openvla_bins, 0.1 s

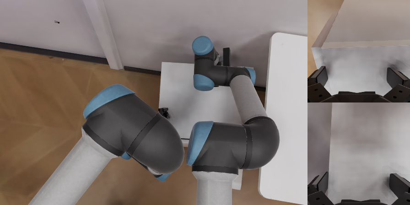R 294 -132 1328, 40 28 87, -6 96 -28, 85. L 60 108 1272, 34 18 92, 7 -98 17, 85. Camera 989, 0 -23 -97

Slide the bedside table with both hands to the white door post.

128 129 129 128 128 128 254 127 127 128 128 128 129 255
